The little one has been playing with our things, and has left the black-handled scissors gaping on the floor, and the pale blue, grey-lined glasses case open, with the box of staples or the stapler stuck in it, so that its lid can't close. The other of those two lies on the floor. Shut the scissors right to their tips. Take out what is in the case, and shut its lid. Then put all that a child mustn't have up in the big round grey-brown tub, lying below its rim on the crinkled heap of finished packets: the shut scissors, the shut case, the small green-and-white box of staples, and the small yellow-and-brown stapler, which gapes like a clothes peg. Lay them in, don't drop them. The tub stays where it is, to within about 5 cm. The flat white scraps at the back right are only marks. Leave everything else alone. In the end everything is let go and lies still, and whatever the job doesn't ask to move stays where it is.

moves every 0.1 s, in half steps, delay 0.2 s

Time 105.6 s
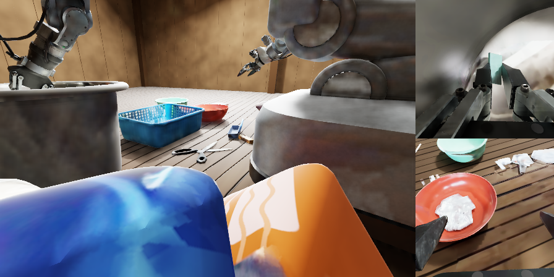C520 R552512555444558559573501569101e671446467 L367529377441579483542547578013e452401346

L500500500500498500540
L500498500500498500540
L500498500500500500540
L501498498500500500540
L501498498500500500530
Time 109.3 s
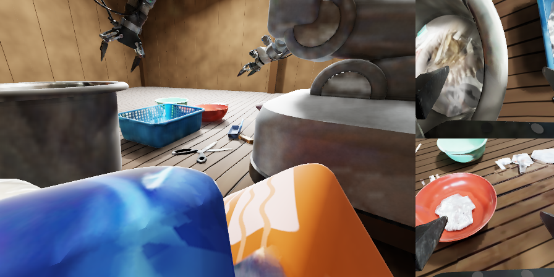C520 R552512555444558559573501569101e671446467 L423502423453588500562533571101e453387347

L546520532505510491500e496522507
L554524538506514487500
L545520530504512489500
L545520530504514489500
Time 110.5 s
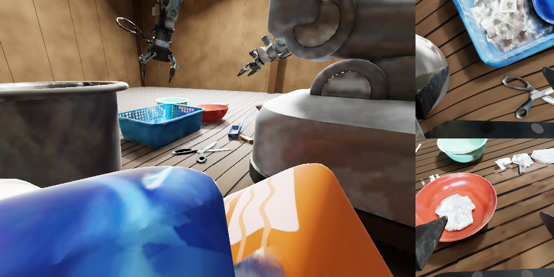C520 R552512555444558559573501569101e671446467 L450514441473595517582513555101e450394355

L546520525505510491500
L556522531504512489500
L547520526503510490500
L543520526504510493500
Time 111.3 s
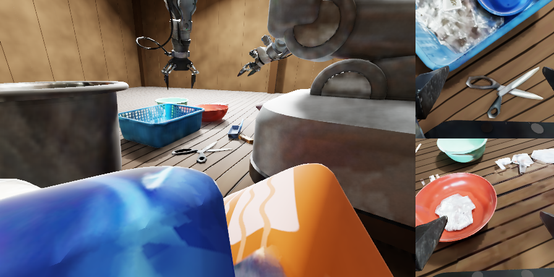C520 R552512555444558559573501569101e671446467 L472523453490596526591499541101e449400364

L547520526503510490500
L544520524503510490500
L553522532506512490500
L545522522502510492500
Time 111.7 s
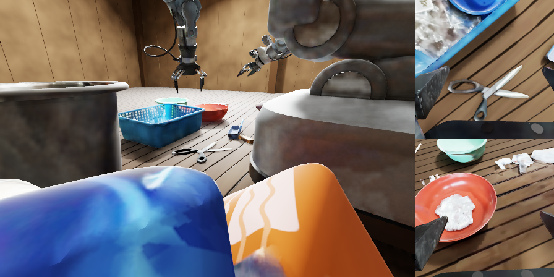C520 R552512555444558559573501569101e671446467 L481527458499596529594491533101e450404369

L546520525502510492500
L552522534506512490500
L545520527505510491500
L543522526503510490500
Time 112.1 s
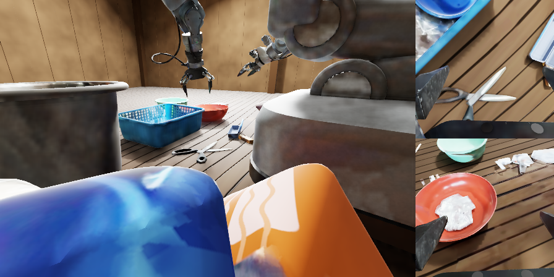C520 R552512555444558559573501569101e671446467 L492531464509594532596483524101e450408375

L552524534504512489500
L544520524504510493500
L544520524504510493500
L553524532504512489500
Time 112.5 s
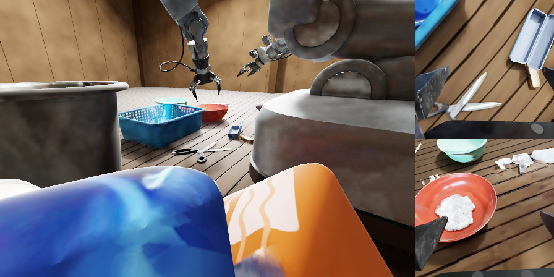C520 R552512555444558559573501569101e671446467 L502535470517593534596476516101e451413380

L545520527503510490500
L540520527505508491500
L551524531506512490500
L546522525503510490500
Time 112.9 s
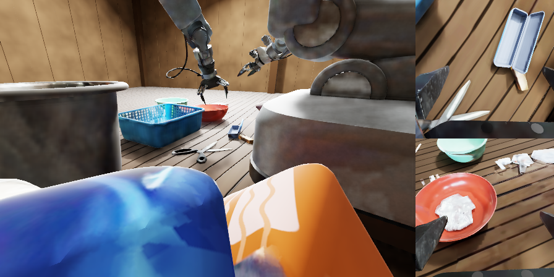C520 R552512555444558559573501569101e671446467 L512539475526590535595470506101e454418387

L542522528502508492500
L549524532503512490500
L546520525503510490500
L538524525504508493500e519540519
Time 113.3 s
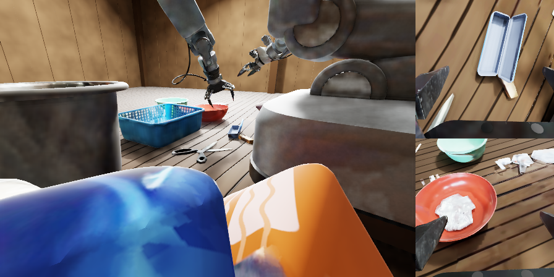C520 R552512555444558559573501569101e671446467 L523544481536587535593463497101e457424393

L549528532505512491500e527548521
L547524526503510490500
L531532521503508490500
L524540519505508491500
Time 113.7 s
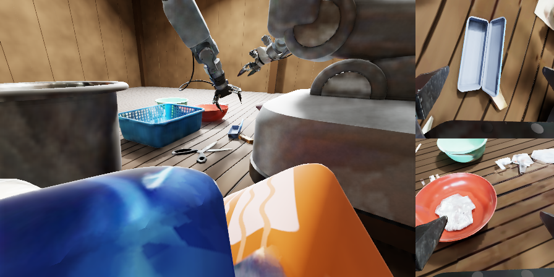C520 R552512555444558559573501569101e671446467 L532548485543583534590458489101e461430398

L520544514502508492500
L511532509500506496500e521538503
L502528508e518536494
L505524508502500497500
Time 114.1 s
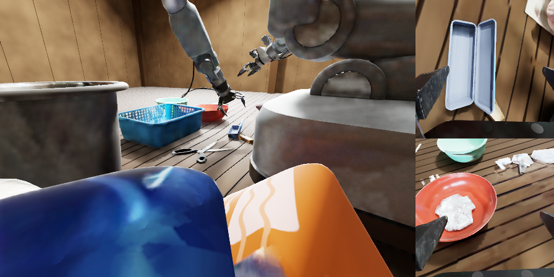C520 R552512555444558559573501569101e671446467 L539555489551579533586452481101e467437403

L504522505
L501520503501502498500
L502518501
L499518502e511524493
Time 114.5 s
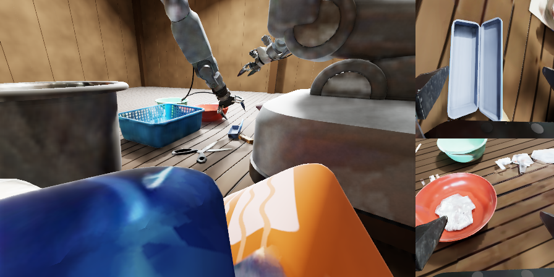C520 R552512555444558559573501569101e671446467 L539559490553578533585451479101e469442403

L502516501501502498500e512526488
L503514502
L498510503
L501502503
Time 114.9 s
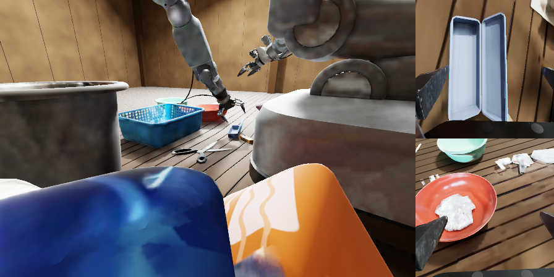C520 R552512555444558559573501569101e671446467 L540562490554578532584451478101e471446402

hold
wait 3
L503516502
L502530501
L500532500
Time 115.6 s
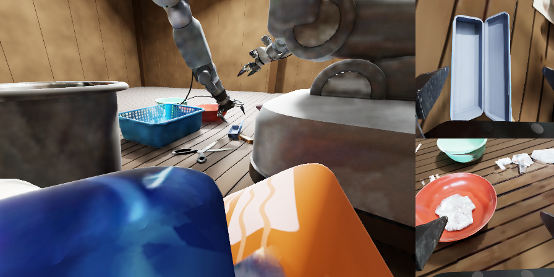C520 R552512555444558559573501569101e671446467 L539564490554578532584451478101e472446402

L496528500
L497524501e517526491
L497522498e514526488
L498516499
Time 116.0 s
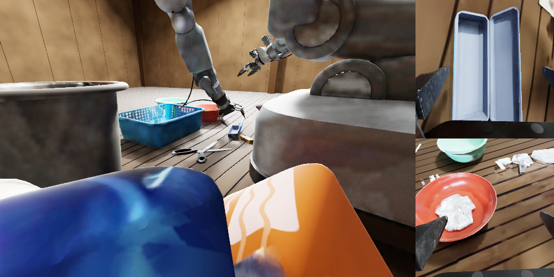C520 R552512555444558559573501569101e671446467 L540568491554577532584450478101e475449404

L496514500
L499514502
L500516500
L499512497
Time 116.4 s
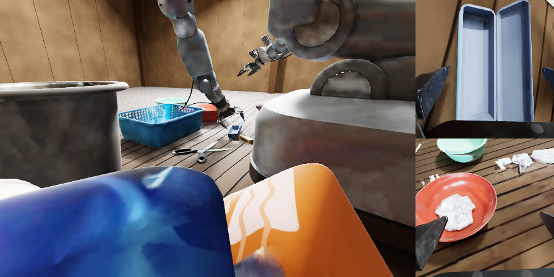C520 R552512555444558559573501569101e671446467 L540572491554577532584450478101e477453402

L498506496e507514492
L498502499e505512491
hold
hold
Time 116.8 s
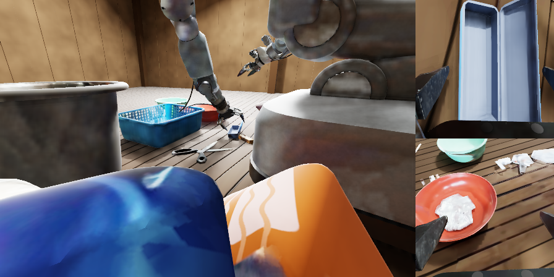C520 R552512555444558559573501569101e671446467 L540574491554578532584451477101e479455402

hold
hold
L495502501500502500460
L489500503500502500460
L485502505500500500460
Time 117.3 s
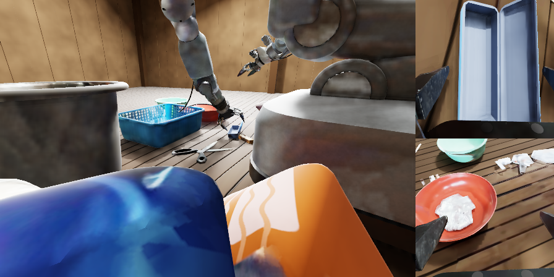C520 R552512555444558559573501569101e671446467 L540574491555577532584450478096e479455402

L482502506500500500474
L484500504500500500486
L491500504500500500494e501506494
L496500502e502506492
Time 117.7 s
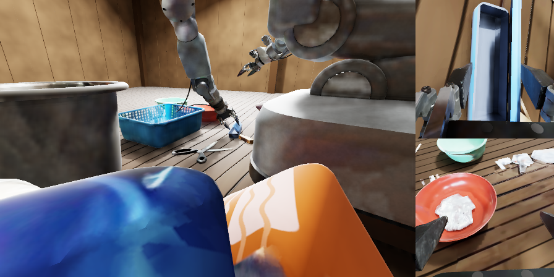C520 R552512555444558559573501569101e671446467 L537574491555577532583450477050e479455402

hold
hold
hold
L501502498501500510524
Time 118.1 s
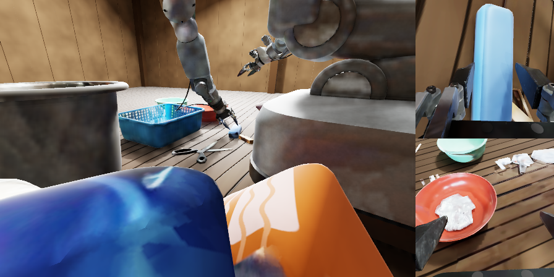C520 R552512555444558559573501569101e671446467 L537574492555577532583450477047e479456402

L502506497502502520524
L514504497502506527517
L513504498502508532505
L518504497501508529500
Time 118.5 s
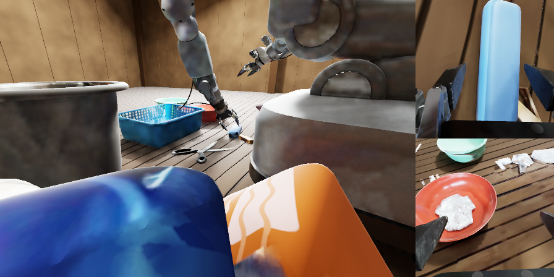C520 R552512555444558559573501569101e671446467 L535576491549581532587456478067e479456401

L517506499502508524500
L514510497501506522500
L513512494502504520500e517514503
L513512494501504517500
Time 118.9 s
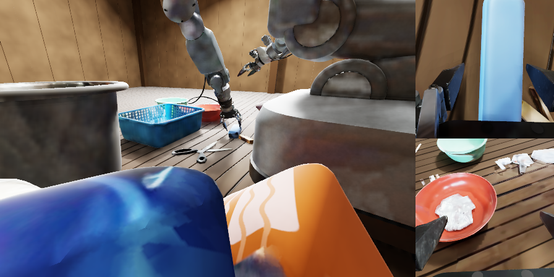C520 R552512555444558559573501569101e671446467 L536578491530590531594478473071e480456403

L514508497500504512500
L508502502501502505500
hold
hold
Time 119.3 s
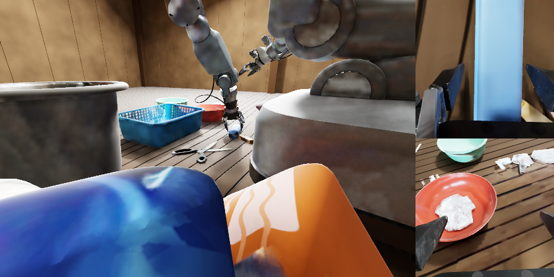C520 R552512555444558559573501569101e671446467 L537580490521593531595489471071e483458404

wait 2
L499468495
L494438487
L491402488
L494382487
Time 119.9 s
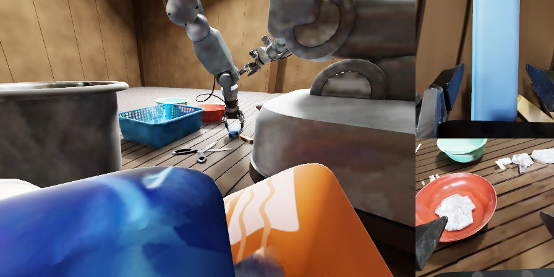C520 R552512555444558559573501569101e671446467 L537577489519593531595490471071e480456403

L501390505502502497500
L506408525500504496500e468438525
L504474528497502493500e492452549
L497526528496502495500
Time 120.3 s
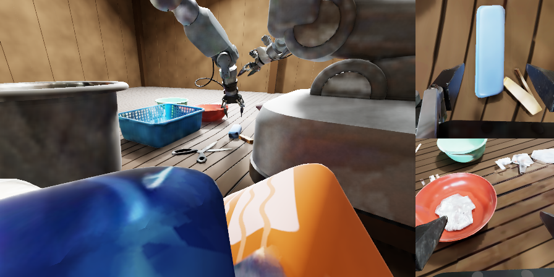C520 R552512555444558559573501569101e671446467 L536557487521593530595488471071e472449399

L493552512493500496500
L491534511
L495528504497500498500e510492522
L499526502e509490524
